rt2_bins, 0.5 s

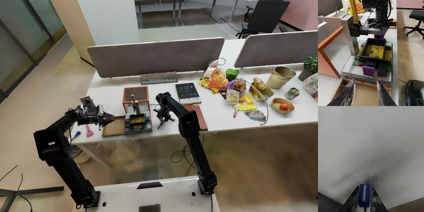R 430 -115 23, -9 10 -99, -65 -76 -2, 14. L 417 217 146, 22 -91 -35, -97 -23 -1, 33. Camera -89 -68 831, 64 -3 -77, -9 -100 -3

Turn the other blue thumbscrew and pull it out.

0 129 129 128 128 127 128 255 128 128 128 128 128 128 156
